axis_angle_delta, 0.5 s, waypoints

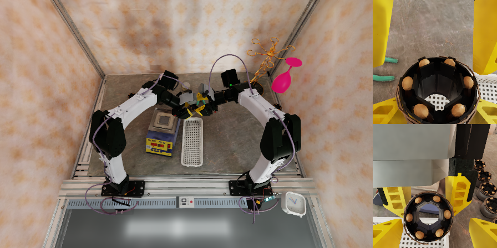R 346 -53 212, 1 88 -47, 100 -2 -1, 63. L 337 -16 176, 0 -72 -69, -100 -4 4, 50. Camera -115 3 852, 49 0 -87, 0 -100 0

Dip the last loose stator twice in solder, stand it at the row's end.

right position: 2.5 -17.5 0.5; rotation: 0.03 -0.30 -0.95 34.5; gripper: 7.7
left position: -0.4 8.1 0.6; rotation: 0.83 -0.39 -0.39 34.3; gripper: 0.9
